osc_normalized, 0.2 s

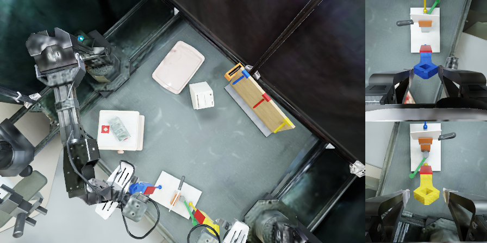R -135 -255 219, -9 33 -94, 96 27 0, 53. L -216 17 221, 9 -34 -94, -96 -27 0, 38. Camera -29 -15 885, 11 10 -99, 69 -72 0

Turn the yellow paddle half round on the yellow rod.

[0.000, 0.000, 0.000, 0.000, 0.000, 0.000, -0.78, 0.000, 0.000, 0.000, 0.000, 0.000, 0.000, 1.00]
